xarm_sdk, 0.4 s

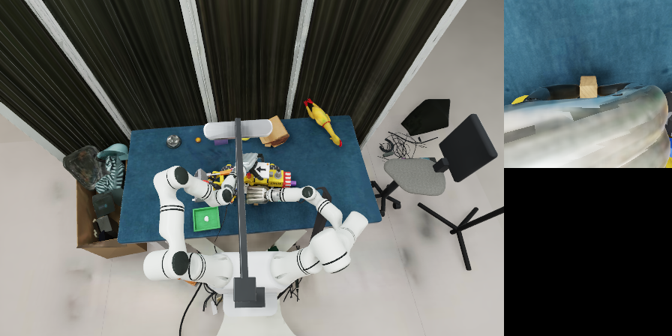R 344 -41 23, -1 0 -100, 13 99 -1, 19, tips -5 93 118, -20 111 147, -18 82 83, -33 77 73, -53 77 67. L 439 -71 161, -10 -67 -73, 99 -14 -1, 74, tips -3 73 152, 11 140 162, 19 77 104, 39 77 99, 54 76 80. Camera -154 7 1356, 45 -3 -89, -6 -100 0
right.set_servo_cartesian([344.3, -41.0, 22.6, -179.7, -0.4, 172.6])
right.set_gripper_position(165)
right.move_thumb(-5.2, 92.5, 118.3)
right.move_index(-19.7, 111.3, 146.7)
right.move_middle(-18.0, 82.2, 82.6)
right.move_ring(-32.6, 77.3, 73.1)
right.move_little(-52.5, 77.2, 67.4)
left.set_servo_cartesian([439.3, -71.0, 160.7, -178.9, 42.9, 82.8])
left.set_gripper_position(619)
left.move_thumb(-2.5, 73.2, 151.6)
left.move_index(11.0, 140.5, 162.3)
left.move_middle(19.5, 76.8, 104.5)
left.move_ring(39.0, 77.0, 98.8)
left.move_little(54.2, 75.6, 80.5)

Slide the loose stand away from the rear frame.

right.set_servo_cartesian([344.3, -40.9, 22.6, -179.8, -0.3, 172.6])
right.set_gripper_position(0)
right.move_index(-19.7, 110.7, 146.5)
left.set_servo_cartesian([441.1, -72.4, 170.6, -179.8, 43.3, 82.2])
left.set_gripper_position(233)
left.move_thumb(-2.5, 73.1, 151.7)
left.move_index(11.1, 139.8, 162.3)
left.move_ring(39.0, 76.9, 98.6)
